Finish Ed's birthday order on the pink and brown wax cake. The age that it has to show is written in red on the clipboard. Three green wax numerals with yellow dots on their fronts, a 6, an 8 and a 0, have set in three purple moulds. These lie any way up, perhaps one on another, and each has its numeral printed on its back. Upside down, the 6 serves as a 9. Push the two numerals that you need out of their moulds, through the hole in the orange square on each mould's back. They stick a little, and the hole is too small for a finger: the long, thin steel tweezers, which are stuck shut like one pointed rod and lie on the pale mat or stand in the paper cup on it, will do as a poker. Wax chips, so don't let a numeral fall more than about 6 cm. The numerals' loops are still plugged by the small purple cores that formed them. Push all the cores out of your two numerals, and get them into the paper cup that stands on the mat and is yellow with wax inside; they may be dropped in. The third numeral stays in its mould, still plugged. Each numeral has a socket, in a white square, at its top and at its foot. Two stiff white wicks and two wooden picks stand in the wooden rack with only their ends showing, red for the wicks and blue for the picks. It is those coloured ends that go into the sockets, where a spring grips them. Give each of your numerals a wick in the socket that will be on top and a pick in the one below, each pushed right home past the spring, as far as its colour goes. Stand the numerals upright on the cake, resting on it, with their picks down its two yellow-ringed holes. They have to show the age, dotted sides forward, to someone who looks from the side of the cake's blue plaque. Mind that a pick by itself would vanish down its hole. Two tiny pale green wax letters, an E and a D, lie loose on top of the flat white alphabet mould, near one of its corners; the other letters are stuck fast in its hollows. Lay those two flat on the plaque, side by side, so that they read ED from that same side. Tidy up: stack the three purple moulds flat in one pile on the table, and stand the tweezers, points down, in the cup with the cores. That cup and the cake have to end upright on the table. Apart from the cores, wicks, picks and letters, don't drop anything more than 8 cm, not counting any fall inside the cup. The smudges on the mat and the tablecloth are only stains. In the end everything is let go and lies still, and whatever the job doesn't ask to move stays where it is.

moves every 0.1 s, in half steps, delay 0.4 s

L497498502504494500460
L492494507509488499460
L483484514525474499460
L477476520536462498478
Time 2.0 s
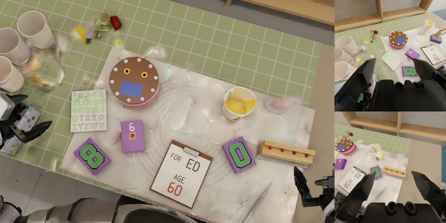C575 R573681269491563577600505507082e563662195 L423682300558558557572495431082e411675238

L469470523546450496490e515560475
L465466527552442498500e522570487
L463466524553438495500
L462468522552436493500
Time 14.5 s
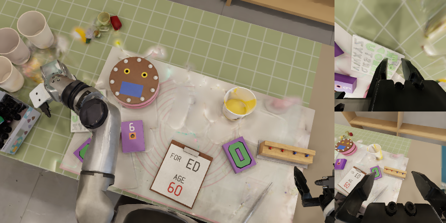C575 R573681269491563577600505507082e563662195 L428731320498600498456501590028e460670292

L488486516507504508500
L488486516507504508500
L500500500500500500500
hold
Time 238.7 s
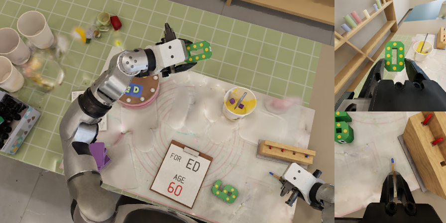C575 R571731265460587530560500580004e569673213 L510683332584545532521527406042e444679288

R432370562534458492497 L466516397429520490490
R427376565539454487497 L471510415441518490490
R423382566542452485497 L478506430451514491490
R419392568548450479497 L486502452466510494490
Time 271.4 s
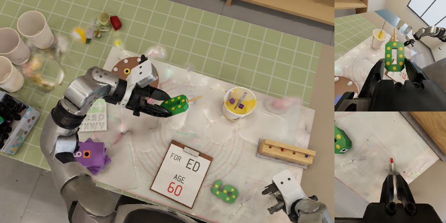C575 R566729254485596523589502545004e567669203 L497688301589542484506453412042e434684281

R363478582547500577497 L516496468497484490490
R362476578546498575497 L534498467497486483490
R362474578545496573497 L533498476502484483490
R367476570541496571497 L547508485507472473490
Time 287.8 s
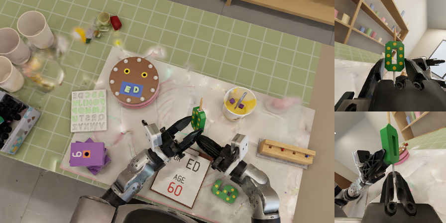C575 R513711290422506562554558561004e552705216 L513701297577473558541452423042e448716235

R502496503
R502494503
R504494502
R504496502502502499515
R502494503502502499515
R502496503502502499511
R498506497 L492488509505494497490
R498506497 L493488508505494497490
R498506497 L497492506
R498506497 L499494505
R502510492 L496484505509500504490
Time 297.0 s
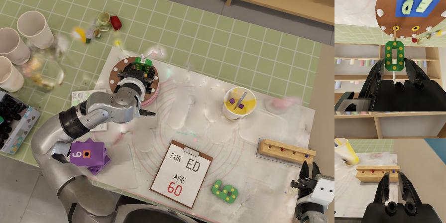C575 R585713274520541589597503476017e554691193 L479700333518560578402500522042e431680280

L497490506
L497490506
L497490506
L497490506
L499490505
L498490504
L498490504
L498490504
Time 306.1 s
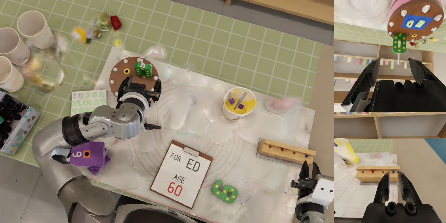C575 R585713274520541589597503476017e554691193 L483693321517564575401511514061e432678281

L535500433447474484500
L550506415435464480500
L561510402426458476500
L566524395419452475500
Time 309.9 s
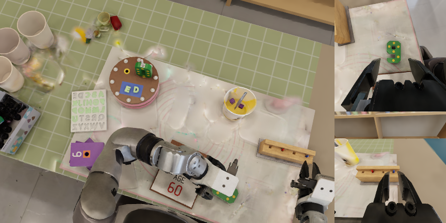C575 R585713274520541589597503476017e554691193 L528723258551581470449500414061e470695282

L506522499
L504512500
L503506501
hold
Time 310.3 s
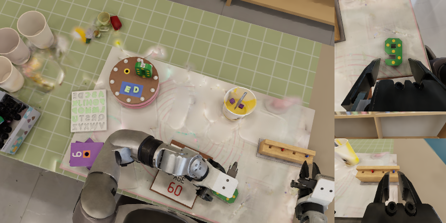C575 R585713274520541589597503476017e554691193 L529730258550581470449499414061e469697282

hold
hold
R503510505
R504520511500502500500
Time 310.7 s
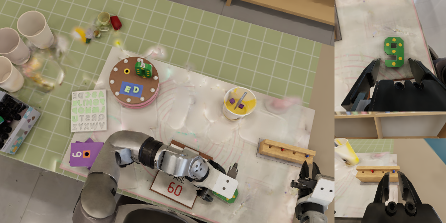C575 R585713274520541589597503476017e554692193 L530732258550581470449500414061e468697281

R505522509
R504524507
R504522507499502503500
R502520508
R501520506
R502516508
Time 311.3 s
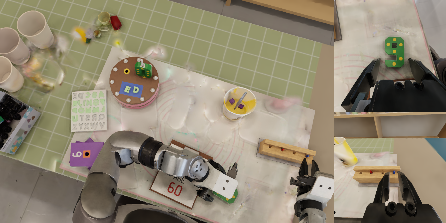C575 R585716276521541589597503476017e554693195 L530732258550581470449500414061e468697281

R503514512
R503512512
R500510507
R498506501
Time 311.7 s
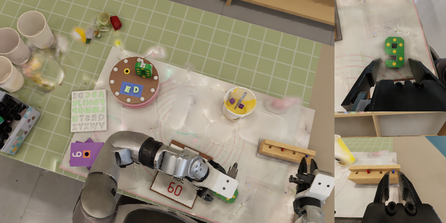C575 R586719277521541589597504475017e555695197 L530732258550581470449500414061e468697281

R498504501
hold
hold
hold
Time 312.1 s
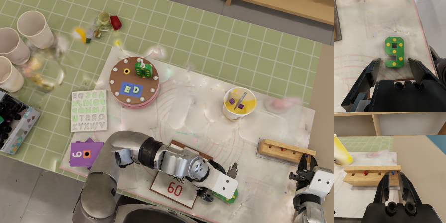C575 R586720279521542588597504475017e555695198 L530732258550581470449500414061e468697281

hold
hold
hold
hold
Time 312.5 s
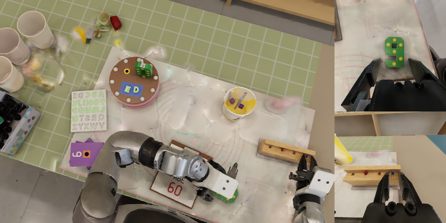C575 R586720279521542588597504475017e555696198 L530732258550581470449500414061e468697281

R500500500500502500483 L500500500502500499460
R500500500500502500483 L500500500502500499460
R500500500500502500493 L500500500500500500460
L500500500500500500461
L498500501500500500461
L499500503500500500461
R497494499 L499476503
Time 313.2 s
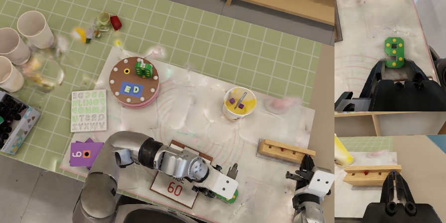C575 R586720279522541588597504474004e555696198 L530732258551581470449501414039e468697281

R497488499 L501450502
R500470500 L498456501
R502454499 L496478498
R500444500 L496496500
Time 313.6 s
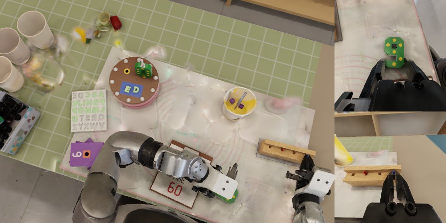C575 R586720279522541588597504474004e555695198 L530731258551581471449501414040e469697281

R499440498
R502450499
R502460499 Le501486509
R502462496500500500497 Le499484510
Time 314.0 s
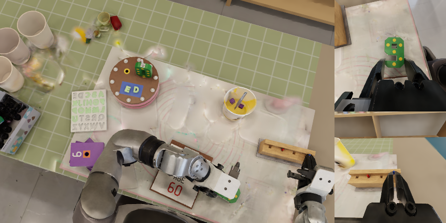C575 R586714279522542588597503474004e556693198 L530726258551581471449502414040e470696282

R500456496497498499497
R481464483477474492497 L500502496
R463476473460452486497
R454496457444440484497
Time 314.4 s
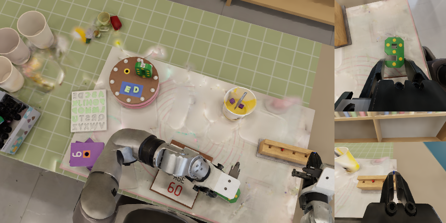C575 R586706279521542588597504475004e559687197 L530725258551581471449502414040e470695282

R455510450439442487497
R465532439435448487497
R471544434432452486497 Le501486509
R478568422426460488497 Le499484510
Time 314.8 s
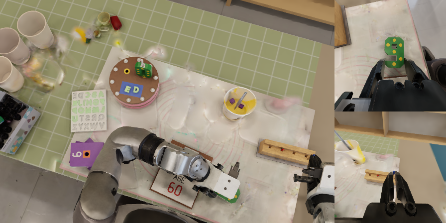C575 R578703274501563578600494504004e563676197 L530725258551581471449501414040e470694283

R480586414421466488497
R489586433440480493497
R496578454463492496497
R501552478486502499497
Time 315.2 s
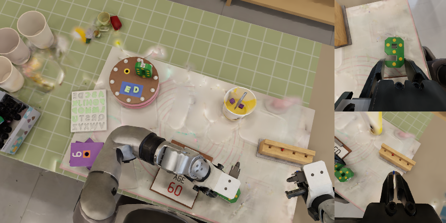C575 R572711265488587548594494534004e566663201 L530725258551581471449502414040e470693284

R504534486494504501497
R506518494499506503497
R507508500
R507502500 Le499490505
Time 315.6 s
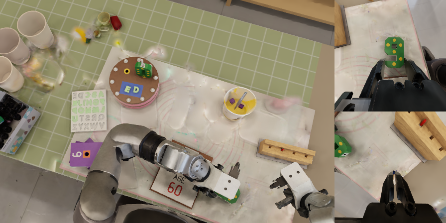C575 R569724256488597520589501547004e566654210 L530726258551581470449501414040e470692284

R508500502 Le499490505
R512500500
R509500499
R510500501
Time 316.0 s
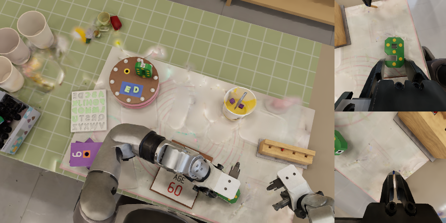C575 R569726256487597520589502546004e566651213 L530725258551581471449501414040e470692284

R509500499
R509498499e501504495
R509498499
R509500499
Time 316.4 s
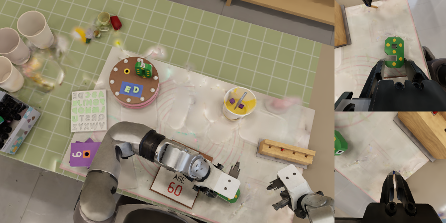C575 R569726256487597520589502546004e566651213 L530726258551581471449501414040e470691285

R510498501
R509498504
R511498503
R511498503
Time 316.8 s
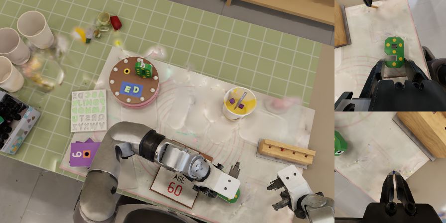C575 R569726255487597520589503545004e566651213 L530726258551581471449501414040e470691285

R511498503
R510498501
R510498501
R510498501
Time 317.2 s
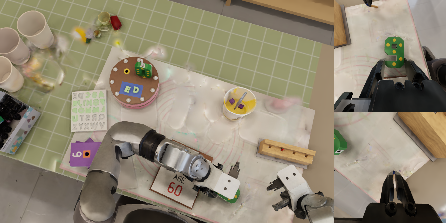C575 R569726255487597520589502546004e566651213 L530726258551581471449501414040e470691285

R509500499
R507500500
R509500499
R510498501
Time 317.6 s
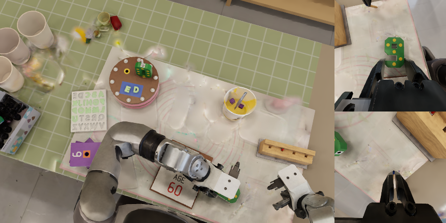C575 R569726256487597521589502545004e566651213 L530726258551581471449501414040e470691285

R510498501
R509498499
R509500499
R509500499
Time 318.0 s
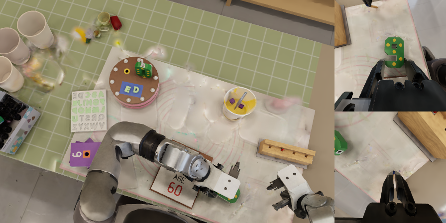C575 R569726256487597521589502545004e566651213 L530726258551581471449501414040e470691285

R509500499
R509500499
R511500498
R511500498
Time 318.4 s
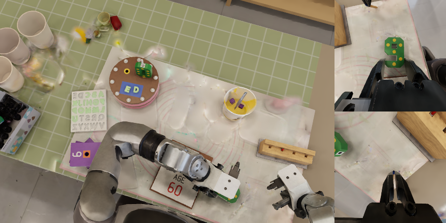C575 R569726256487597520589502546004e566651213 L530726258551581471449501414040e470691285

R511500498499504498528
R509500499501504497528
R511500498501504497520
R509500499
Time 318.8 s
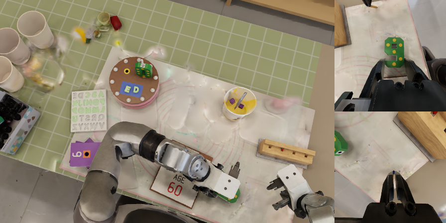C575 R569726256487597520589502546004e566651213 L530726258551581471449501414040e470691285

R511500498
R509500499
R509500499
R511496498
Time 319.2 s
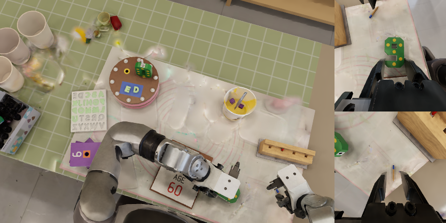C575 R569726256487597521589502545030e566651213 L530726258551581471449501414040e470691285

R511494498
R510496494503502501500
R511496491508500502500
R515494489517500506500
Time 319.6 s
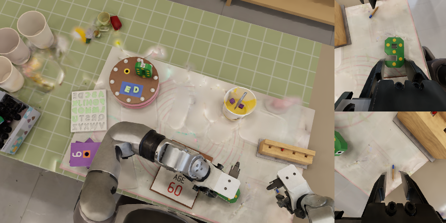C575 R569726256487597521589502545030e566653211 L530726258551581471449501414040e470691285

R519492489521500504500
R519490496523500503500
R517490497523498503500
R517494493521498504500
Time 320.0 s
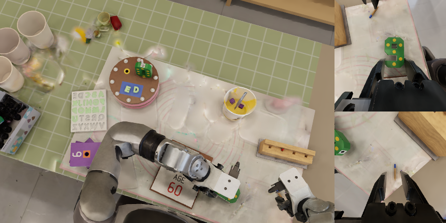C575 R569727253483595524590505544030e566659204 L530726258551581471449501414040e470691285

R516496491519500505500
R514496492515500503500
R510496494511502503500
R510498497
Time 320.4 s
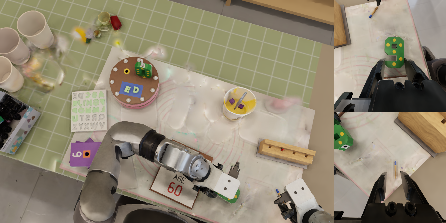C575 R570726251478590537589504545030e564665197 L530726258551581471449501414040e470691285

R510498497
R509500495
R507500496
R508500498
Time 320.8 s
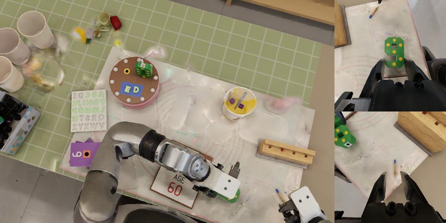C575 R570725250475587543589503545030e562667193 L530726258551581471449501414040e470691285

R508500498
R507500496
R507500496
R507500496
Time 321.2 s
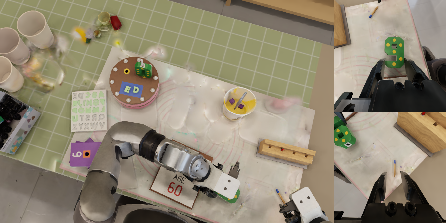C575 R570725250475587544589502545030e562667193 L530726258551581471449501414040e470691285

R508500498
R508500498
R509500495
R509500495
R507500496
R508500498
R508500498
R509500495
R507500496
R507500496
R508500498
R510500497
R509500495
R507500496
R507500496
R508500498
R510506497
R511512498
R510512497
R510514497
R510514497498504497500
R510512497
R510514497
R506516499
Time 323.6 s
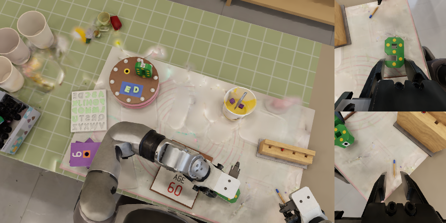C575 R571727251475586544589503545030e562668193 L530726258551581471449501414040e470691285

R506518499
R506516494
R506512494
R507510496
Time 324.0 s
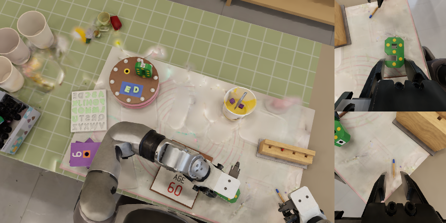C575 R571729251476587544589502545030e563669194 L530726258551581471449501414040e470691285

R507510496
R507510496
R507510496
R508508498
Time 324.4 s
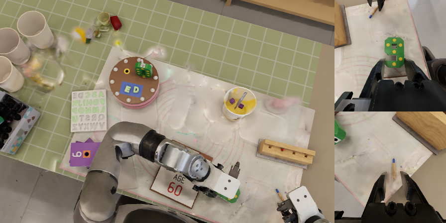C575 R571731251476587543589502545030e563670195 L530726258551581471449501414040e470691285

R507510496
R500500500500500500500
R500500500
hold
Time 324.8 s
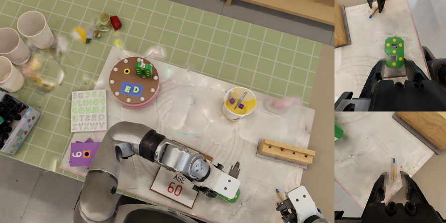C575 R571732252476587544589502545030e563671195 L530726258551581471449501414040e470691285

R505502497
R510502497
R514502496
R513500495
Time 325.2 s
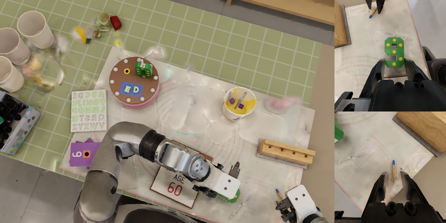C575 R571732252476586544589501546030e563671195 L530726258551581471449501414040e470691285

R511500496
R509500495
R509502495
R507500496
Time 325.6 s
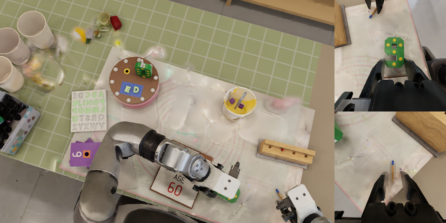C575 R571732253476586545589502546030e563671195 L530726258551581471449501414040e470691285

R507500496
R507500496
R507500496
R507502496
R507500496
R505500497
R503500498
R503500498
